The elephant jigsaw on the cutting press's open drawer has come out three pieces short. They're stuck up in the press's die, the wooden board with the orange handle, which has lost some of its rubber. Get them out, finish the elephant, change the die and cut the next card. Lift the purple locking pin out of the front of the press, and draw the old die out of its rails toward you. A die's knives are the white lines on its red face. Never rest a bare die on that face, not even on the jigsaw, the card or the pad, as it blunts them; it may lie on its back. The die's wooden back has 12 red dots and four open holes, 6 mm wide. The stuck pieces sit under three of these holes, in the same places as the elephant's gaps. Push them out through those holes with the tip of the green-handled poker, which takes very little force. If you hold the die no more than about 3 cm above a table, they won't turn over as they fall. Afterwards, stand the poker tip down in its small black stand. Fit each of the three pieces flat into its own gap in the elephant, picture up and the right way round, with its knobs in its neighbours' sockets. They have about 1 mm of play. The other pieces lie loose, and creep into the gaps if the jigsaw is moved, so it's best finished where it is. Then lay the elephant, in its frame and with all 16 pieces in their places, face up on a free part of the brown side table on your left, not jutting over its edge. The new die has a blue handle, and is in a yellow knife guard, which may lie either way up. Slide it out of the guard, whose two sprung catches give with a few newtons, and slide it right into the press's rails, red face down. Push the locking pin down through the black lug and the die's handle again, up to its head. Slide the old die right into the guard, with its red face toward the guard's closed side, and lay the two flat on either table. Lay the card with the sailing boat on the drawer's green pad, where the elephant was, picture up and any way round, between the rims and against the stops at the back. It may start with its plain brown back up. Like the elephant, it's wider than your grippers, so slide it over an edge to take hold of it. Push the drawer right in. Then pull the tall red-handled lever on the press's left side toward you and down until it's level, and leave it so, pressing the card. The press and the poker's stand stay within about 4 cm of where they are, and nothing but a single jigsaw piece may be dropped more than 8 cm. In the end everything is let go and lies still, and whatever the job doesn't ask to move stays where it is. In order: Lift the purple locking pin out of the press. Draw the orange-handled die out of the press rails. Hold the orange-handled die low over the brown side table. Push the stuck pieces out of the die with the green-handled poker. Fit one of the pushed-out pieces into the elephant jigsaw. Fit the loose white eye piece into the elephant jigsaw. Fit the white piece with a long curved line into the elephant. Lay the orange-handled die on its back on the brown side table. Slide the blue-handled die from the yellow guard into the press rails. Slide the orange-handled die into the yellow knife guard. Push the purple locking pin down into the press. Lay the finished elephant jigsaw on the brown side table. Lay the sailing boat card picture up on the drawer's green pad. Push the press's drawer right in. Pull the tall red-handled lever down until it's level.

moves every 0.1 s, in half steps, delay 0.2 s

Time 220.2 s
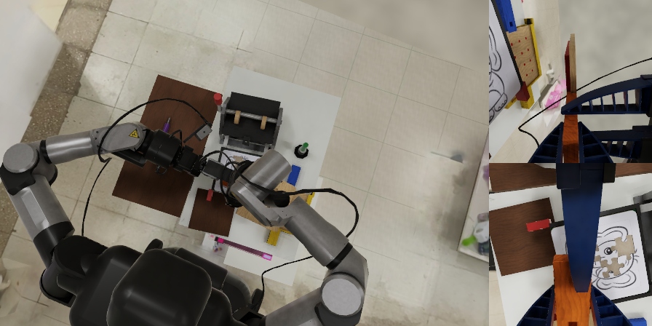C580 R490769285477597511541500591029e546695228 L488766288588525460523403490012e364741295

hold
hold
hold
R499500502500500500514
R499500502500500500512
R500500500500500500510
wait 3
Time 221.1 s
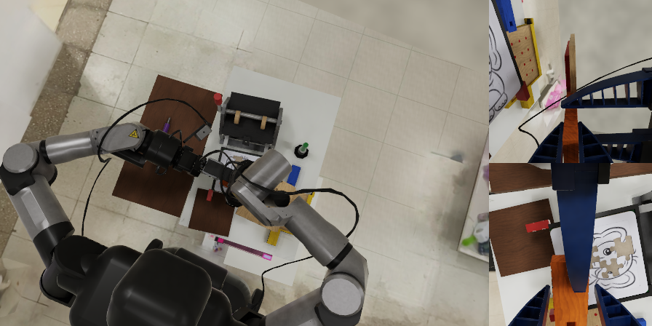C580 R490769286476597511542500591040e546695228 L488766287588525460523403490012e364741295

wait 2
R505490498
R510478499501498498500
R534474505506492497500 L486502504
R553478512507486495500 L471502507500496500490
R566496517508484493500 L451504514499492497490
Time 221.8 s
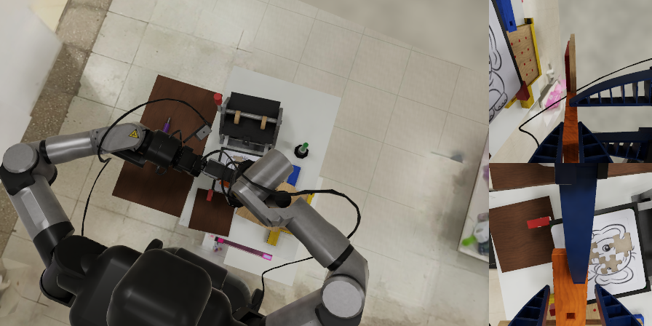C580 R493766285477597512538498593040e547695227 L487766287588526460523403490012e362740294

R569510521510482494500 L438506516499492497490
R566516517508484493500 L438510516498490499490
R565518519508484493500 L438508516498490496490
R565520519508482493500 L434508515498490496490
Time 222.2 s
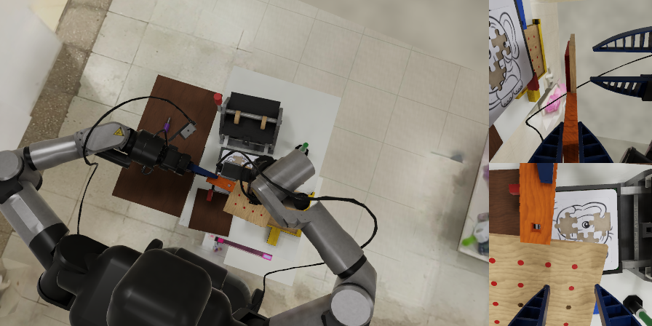C580 R507766289481597515524490596040e551697223 L475767290591524465522403491012e354738288

R568520518508484493500 L430510518497490498490
R542514510505492498500 L456506509
R538512510504494498500 L456508512498494499490e475494472
R549514514507486495500 L441504515500492496490e471486463
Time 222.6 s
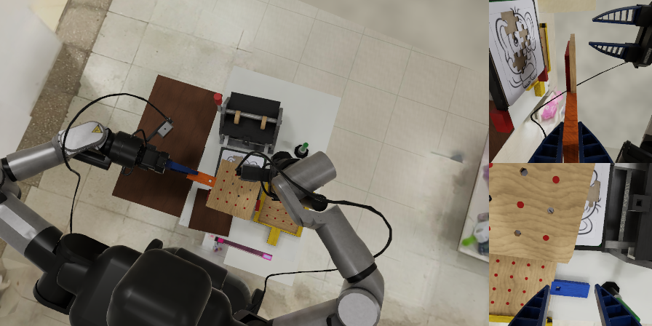C580 R518769293482597519513483598040e554700220 L463768293593521470520402494012e345734280

R559518517508486493500 L429510520499488497490
R539512508504492498500 L456510512497494501490
R523508504501496498500 L457510510497494501490
R520506505504496498500e498490495 L442506513499492497490
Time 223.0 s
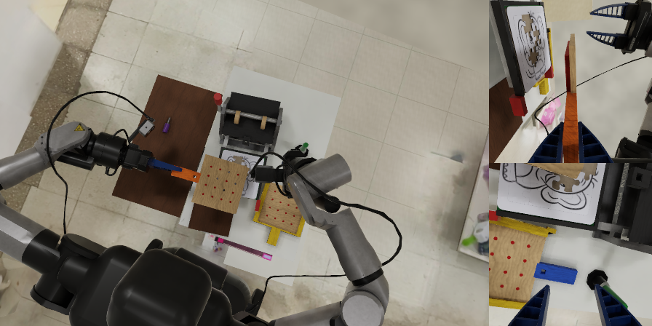C580 R527772295484596522502478598040e556701218 L452770296595519474519402495012e340729274

R524508507504494498500e499490493 L428512517497488498490
R517504503505472491500 L429518508498482496490
R506500501509450489500 L437520497498480496490e496444479
R502500501506470494500 L458522490496488500490e495474481
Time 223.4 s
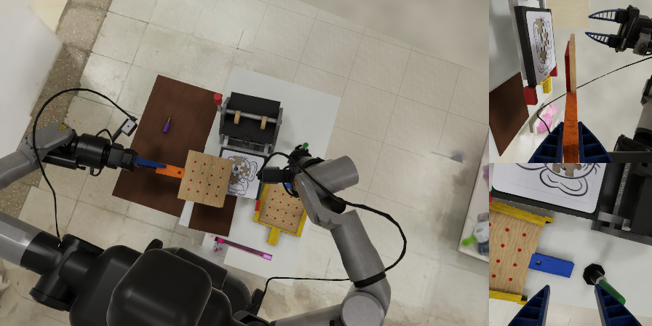C580 R531773296484596523490475596040e556701217 L439770299597515483514401495012e338722270

R503500499501494498500 L479512493497494501490
R500500500507454488500 L479516481498482496490
R500500500515412478500 L469522466499470493490
R499502497516404477500 L459530454499464493490
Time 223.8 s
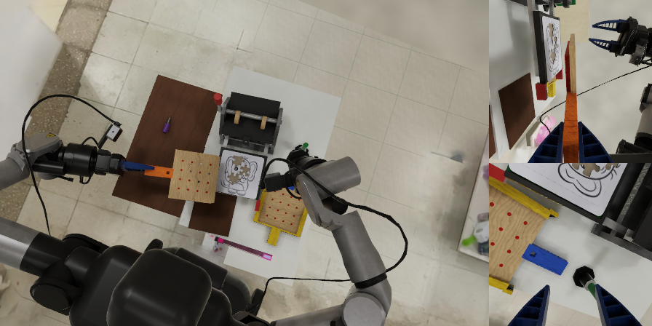C580 R531773297484596523461473588040e557702216 L433773296599513492513401497012e336719262

R501502498516404477500 L466526455500462491490
R501500498516402477500 L466528455499462490490
R503500499516404477500 L467528453499464490490
R501502498513422482500 L467528453500464491490
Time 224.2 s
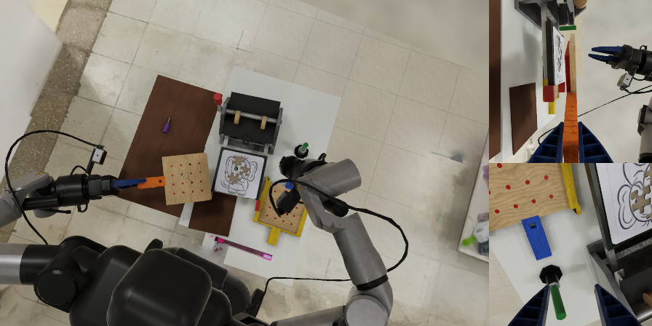C580 R531773296484596523408477532040e558704215 L425779287598507519508400499012e330727238

R501502498510438487500 L467528453498464492490e522534368
R510506510508464491500 L472534461498468492490e529536388
R517508523505488496500 L476536470499472493490
R525516542506486494500 L486542480500484496490
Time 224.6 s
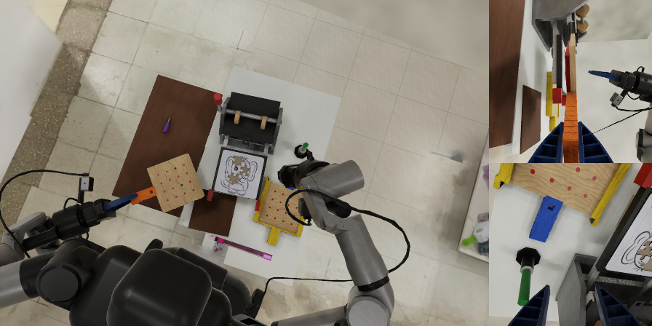C580 R532773297484596524402488484040e559706216 L419786278590502543502400500012e332734216

R533522555508482493500 L495544493499494497490
R526520547507486495500 L498534499
R524518539505490496500 L501526498
R521516535505490496500 L503524499
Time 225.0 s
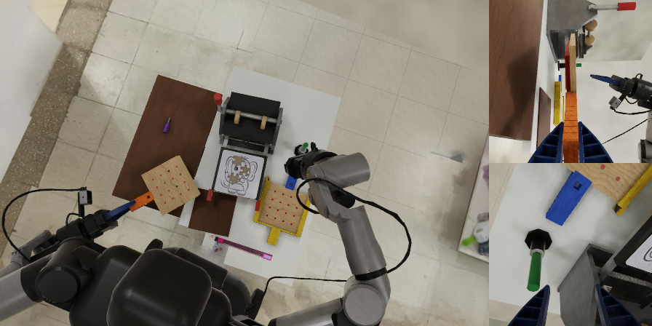C580 R537777306485595527404493473040e557709220 L416794275587501549500400501012e335741208

R519514531506492497500 L502522501
R515510527504492498500 L502516501
R513508521504494498500 L503512499e508518491
R510506515503496499500 L501510498e508514491
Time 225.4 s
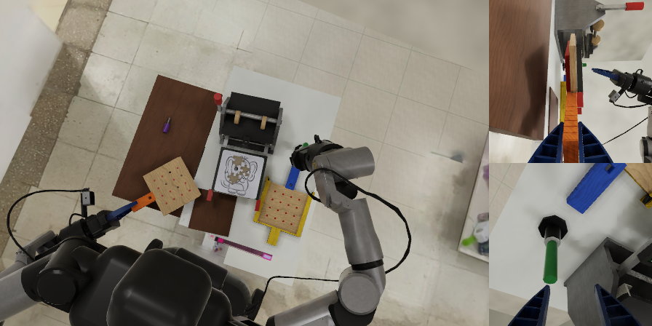C580 R541779313486595530406497465040e556711224 L416799276587501549500400501012e336745209

R507506511501496498500 L499508502
R507506511501496498500 L502506501
R507506511 L503506499
R507506511503496499500 L500508500
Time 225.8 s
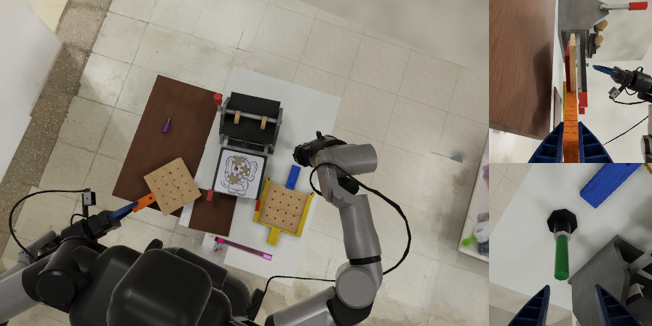C580 R542780316486594531408499462040e555713226 L417801275587501549500400501012e337747208

R505506512 L500508500
R503504506 L503504499
hold
hold
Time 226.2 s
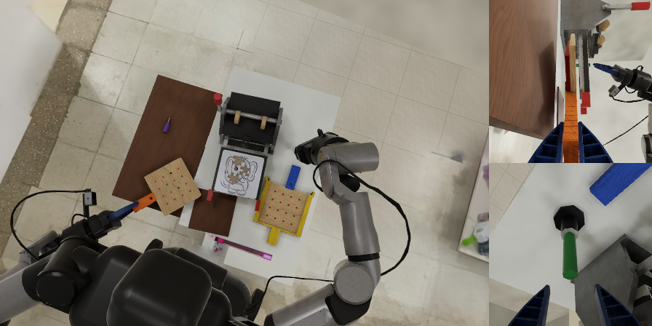C580 R543781318486594532408500460040e554714228 L416802275587501549500400501012e337748208

hold
R502510501
R502518501
R501530498
R503540499
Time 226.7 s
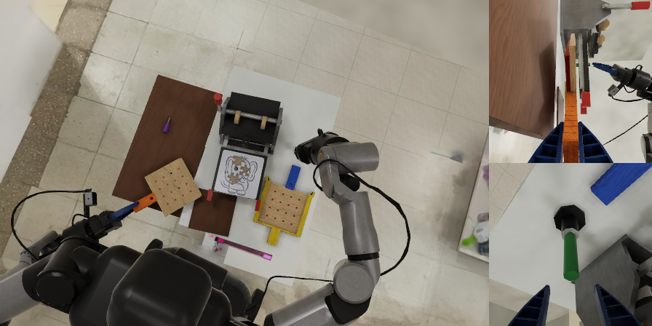C580 R543783318486594532408499460040e554715228 L417802275587500549500400500012e337749208

R501540498
R499536497
R501524498
R499518497
